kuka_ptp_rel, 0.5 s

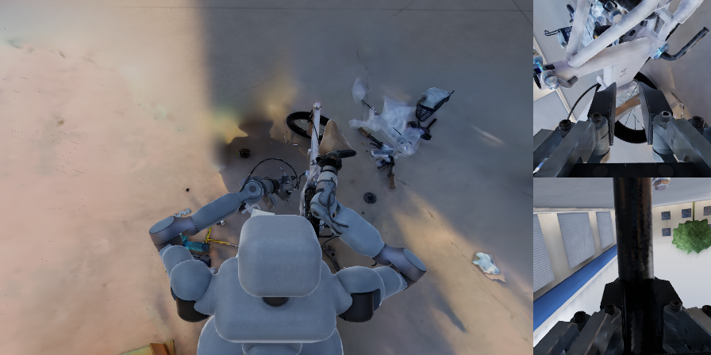R joints -35 44 -13 117 -124 8 -65, 622 -260 569, 97 -24 -4, 24 97 6, 18. L joints 15 -60 38 -95 53 -3 35, 576 -106 370, 54 -64 -54, -9 60 -79, 19. Camera -134 27 1565, 51 0 -86, 0 -100 1

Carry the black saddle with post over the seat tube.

R: PTP_REL {A1 0.76, A2 4.66, A3 -5.03, A4 -3.93, A5 -8.82, A6 -2.71, A7 -0.81}
R: GRIP(0.0)
L: PTP_REL {A1 3.78, A2 -1.19, A3 -4.21, A4 -1.68, A5 -2.74, A6 6.17, A7 2.47}
L: GRIP(19.3)
